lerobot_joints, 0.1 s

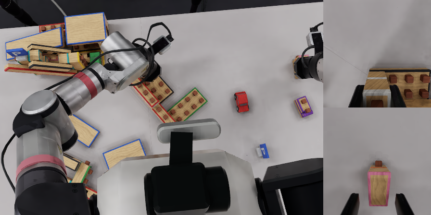R joints -30 -68 43 -68 -75 38 -87, 344 -470 71, 26 0 -97, 1 -100 0, 48. L joints -63 24 -61 -63 -128 -56 -86, 400 34 72, 15 -22 -97, -81 -58 0, 31. Camera 82 21 1224, 15 -2 -99, -10 -100 0
{"right_j1.pos": -30.1, "right_j2.pos": -67.8, "right_j3.pos": 42.7, "right_j4.pos": -68.2, "right_j5.pos": -74.7, "right_j6.pos": 37.7, "right_j7.pos": -86.6, "right_grip.pos": 55, "left_j1.pos": -63.3, "left_j2.pos": 23.7, "left_j3.pos": -60.9, "left_j4.pos": -63.1, "left_j5.pos": -128.5, "left_j6.pos": -55.9, "left_j7.pos": -85.8, "left_grip.pos": 35}

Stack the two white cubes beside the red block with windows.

{"right_j1.pos": -30.1, "right_j2.pos": -67.8, "right_j3.pos": 42.7, "right_j4.pos": -68.2, "right_j5.pos": -74.7, "right_j6.pos": 37.7, "right_j7.pos": -86.6, "right_grip.pos": 55, "left_j1.pos": -63.2, "left_j2.pos": 23.5, "left_j3.pos": -61.0, "left_j4.pos": -62.7, "left_j5.pos": -128.5, "left_j6.pos": -55.6, "left_j7.pos": -85.6, "left_grip.pos": 0}
